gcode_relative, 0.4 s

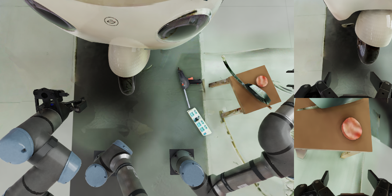R 516 -868 308, 27 42 -86, 86 30 42, 88. L 380 295 558, 49 -2 -87, -4 -100 0, 88. Camera 299 -2 1206, 12 -2 -99, -1 -100 2

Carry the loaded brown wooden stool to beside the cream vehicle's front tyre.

T1 G91 G1 X-0.2 Y-0.1 Z-0.6
T2 G91 G1 X22.2 Y-92.0 Z-30.5 A0.0 B0.7 C-8.3 S87.6
